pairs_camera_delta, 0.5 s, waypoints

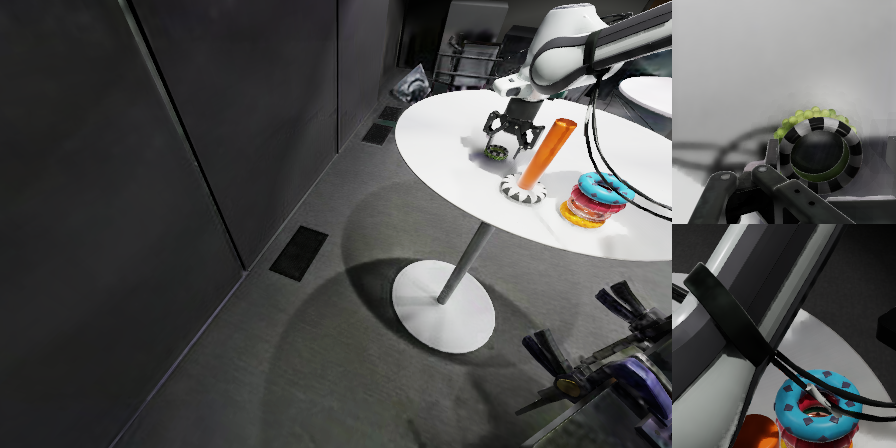R 499 -218 806, 3 68 73, 65 55 -53, 80. Camera 452, 0 -68 -73

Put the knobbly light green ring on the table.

position x=-6 y=-6 z=+1 rotation rx=-0.1 ry=-2.5 rz=-0.6 grip=-1
